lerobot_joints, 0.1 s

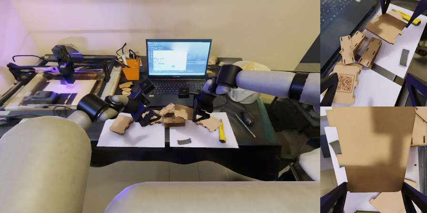R joints -54 37 -67 -92 14 43 -47, 514 -91 112, 4 26 -96, 99 -17 0, 71. L joints 3 52 -10 -135 21 41 -40, 488 90 166, 37 -70 -61, -88 -47 0, 89. Torso joints 680. Base. Camera 63 60 624, 70 0 -72, 0 -100 0
{"right_j1.pos": -54.2, "right_j2.pos": 36.6, "right_j3.pos": -66.8, "right_j4.pos": -91.8, "right_j5.pos": 14.4, "right_j6.pos": 43.3, "right_j7.pos": -47.1, "right_grip.pos": 79, "left_j1.pos": 2.8, "left_j2.pos": 51.9, "left_j3.pos": -9.5, "left_j4.pos": -135.4, "left_j5.pos": 20.6, "left_j6.pos": 40.8, "left_j7.pos": -39.8, "left_grip.pos": 99, "t1.pos": 680.0, "forward.pos": 0.0, "left.pos": 0.0, "turn_left.pos": 0.0}

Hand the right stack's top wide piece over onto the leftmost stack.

{"right_j1.pos": -55.7, "right_j2.pos": 36.6, "right_j3.pos": -67.3, "right_j4.pos": -91.3, "right_j5.pos": 11.8, "right_j6.pos": 37.1, "right_j7.pos": -51.3, "right_grip.pos": 72, "left_j1.pos": -3.6, "left_j2.pos": 51.0, "left_j3.pos": -14.3, "left_j4.pos": -132.1, "left_j5.pos": 17.9, "left_j6.pos": 39.7, "left_j7.pos": -45.5, "left_grip.pos": 99, "t1.pos": 680.0, "forward.pos": -0.2, "left.pos": -0.1, "turn_left.pos": 0.0}
